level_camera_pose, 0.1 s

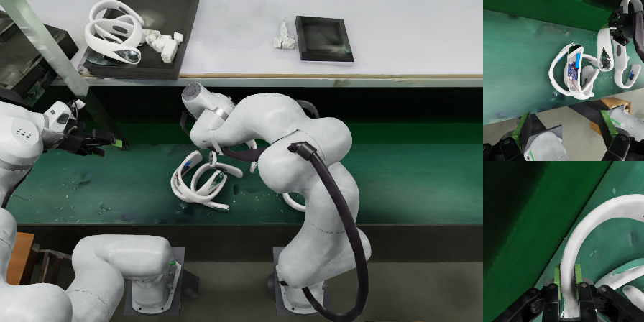R -85 978 637, 22 96 18, 57 3 -82, 19. L -423 764 435, 51 83 21, 84 -53 5, 88. Camera 1116, 0 89 46, 100 0 0
R479744409522596518557503418019 L394691359551583521584447505088

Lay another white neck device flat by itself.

R482743414518594529576505436000
